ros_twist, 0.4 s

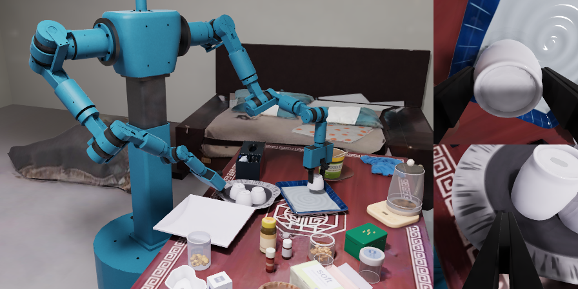R 273 177 47, 5 67 -74, 100 -7 0, 0. L 524 511 79, 0 1 -100, -14 -99 -1, 62. Base. Camera 1496 -1003 875, -68 64 -34, 68 73 0

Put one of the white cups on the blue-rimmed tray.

right_twist: {linear: {x: 0.000, y: 0.000, z: 0.000}, angular: {x: 0.00, y: 0.00, z: 0.00}}
right_gripper: {position: 0.000}
left_twist: {linear: {x: 0.001, y: 0.001, z: -0.047}, angular: {x: 0.00, y: 0.00, z: 0.01}}
left_gripper: {position: 0.055}
cmd_vel: {linear: {x: 0.000, y: 0.000}, angular: {z: 0.000}}
